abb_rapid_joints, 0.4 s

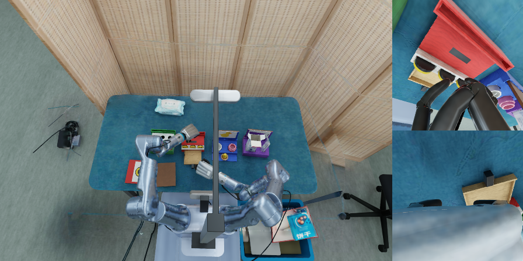R joints 49 -103 -3 -90 -84 59 -79, 309 -4 69, 42 7 -91, 19 97 16, 46, tips -10 93 121, -25 129 143, -25 80 84, -39 82 69, -57 80 62. L joints -91 -87 32 -75 47 51 5, 478 69 89, -23 -26 -94, 67 -74 4, 23, tips 25 94 112, 55 113 139, 46 80 85, 53 84 62, 67 80 48. Camera -134 30 1366, 47 1 -88, 3 -100 0
T_ROB_R: MoveAbsJ [48.8,-102.5,-3.2,-89.6,-83.8,59.4,-78.7], vmax, fine, tool0;
T_ROB_R: g_MoveTo 46.3;
T_ROB_R: Set_thumb [-9.9,92.6,121.0];
T_ROB_R: Set_index [-25.2,128.8,143.3];
T_ROB_R: Set_middle [-24.6,80.2,83.5];
T_ROB_R: Set_ring [-39.3,82.2,69.3];
T_ROB_R: Set_little [-56.7,79.8,61.6];
T_ROB_L: MoveAbsJ [-90.6,-87.3,31.8,-75.1,47.3,50.7,4.9], vmax, fine, tool0;
T_ROB_L: g_MoveTo 22.8;
T_ROB_L: Set_thumb [25.3,94.1,112.4];
T_ROB_L: Set_index [55.4,113.0,138.5];
T_ROB_L: Set_middle [46.2,79.8,84.6];
T_ROB_L: Set_ring [53.2,84.4,62.1];
T_ROB_L: Set_little [66.8,80.3,48.2];

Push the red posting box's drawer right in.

T_ROB_R: MoveAbsJ [57.6,-107.2,-0.6,-83.9,-80.2,51.5,-83.3], vmax, fine, tool0;
T_ROB_R: g_MoveTo 40.5;
T_ROB_R: Set_thumb [-9.7,93.1,120.3];
T_ROB_R: Set_index [-25.2,127.2,143.0];
T_ROB_L: MoveAbsJ [-88.5,-91.7,34.8,-63.3,58.8,49.2,-0.7], vmax, fine, tool0;
T_ROB_L: g_MoveTo 22.3;
T_ROB_L: Set_thumb [25.0,94.4,111.8];
T_ROB_L: Set_index [55.3,112.1,138.2];
